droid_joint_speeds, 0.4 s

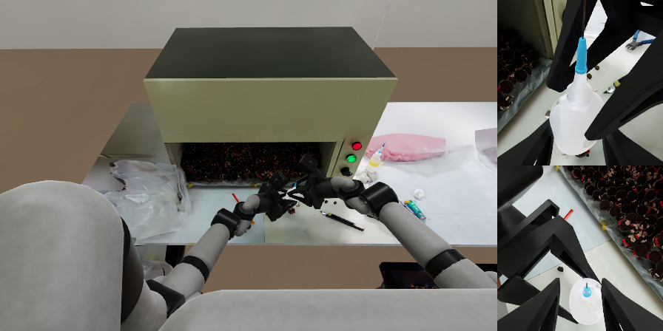R joints 3 33 -17 -105 2 20 -44, 526 -76 131, 39 72 -58, 87 -49 -1, 35. L joints 2 7 -22 -75 -9 -7 -41, 529 -72 85, 40 -85 -35, -90 -43 0, 40. Torso joints 720. Base. Camera 66 57 717, 69 0 -72, 0 -100 -1

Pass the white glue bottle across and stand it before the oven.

[0.07, 0.17, 0.08, -0.21, 0.11, 0.05, -0.02, 0.60, 0.02, 0.02, 0.01, -0.06, 0.00, 0.01, 0.04, 0.62, 0.000, 0.000, 0.000, 0.000]
